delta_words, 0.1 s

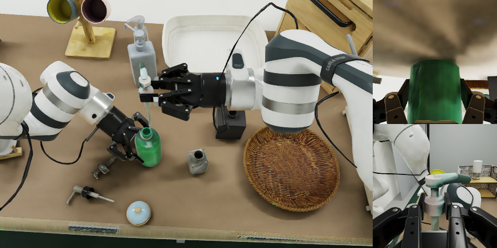R -64 520 391, -100 2 -3, -3 4 100, 31. L -80 820 398, 74 53 -41, 49 1 87, 70. Camera 851, 3 86 52, 100 -4 0

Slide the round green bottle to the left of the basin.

R left 11 down 15 away 2 tipaway 2 cw 1 close 31 L down 4 near 1 tipaway 0 close 40
